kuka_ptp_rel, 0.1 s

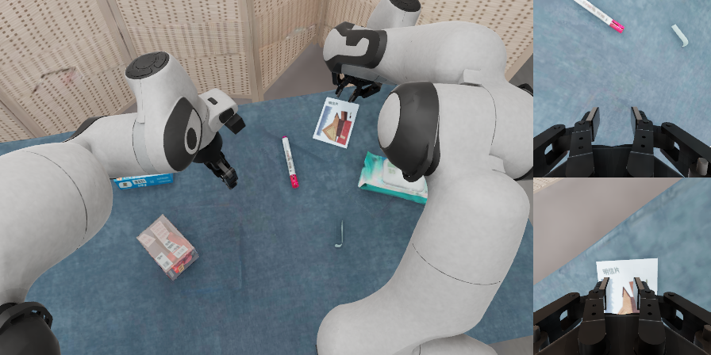R joints -27 36 13 -104 5 141 -32, 646 -394 64, 8 17 -98, -54 -82 -18, 28. L joints -10 0 -19 -134 -22 132 1, 410 -40 189, -14 -24 -96, -85 -46 24, 37. Camera 9 -48 999, 42 -9 -90, -20 -98 0

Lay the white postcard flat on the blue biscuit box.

R: PTP_REL {A1 -3.12, A2 1.31, A3 2.89, A4 0.62, A5 3.57, A6 -0.08, A7 -4.31}
R: GRIP(27.8)
L: PTP_REL {A1 -1.34, A2 4.20, A3 -0.20, A4 3.79, A5 -0.20, A6 0.61, A7 -3.48}
L: GRIP(29.9)
